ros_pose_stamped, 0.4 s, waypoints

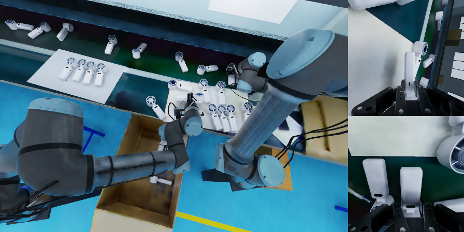R 639 -631 50, 48 -12 -87, 25 97 0, 42. L 436 -282 81, 79 -17 -58, 60 4 80, 24. Camera 19 -95 769, 41 -11 -90, -12 -99 6
right_pose: {position: {x: 0.6386, y: -0.6314, z: 0.0504}, orientation: {x: 0.120, y: 0.959, z: -0.033, w: 0.256}}
right_gripper: {position: 0.0418}
left_pose: {position: {x: 0.4356, y: -0.2818, z: 0.0813}, orientation: {x: 0.643, y: 0.615, z: 0.254, w: 0.378}}
left_gripper: {position: 0.0242}

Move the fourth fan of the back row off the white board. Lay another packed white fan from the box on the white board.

right_pose: {position: {x: 0.6385, y: -0.6315, z: 0.0504}, orientation: {x: 0.120, y: 0.959, z: -0.033, w: 0.256}}
right_gripper: {position: 0.0013}
left_pose: {position: {x: 0.4943, y: -0.2885, z: 0.0875}, orientation: {x: 0.637, y: 0.613, z: 0.263, w: 0.385}}
left_gripper: {position: 0.0003}
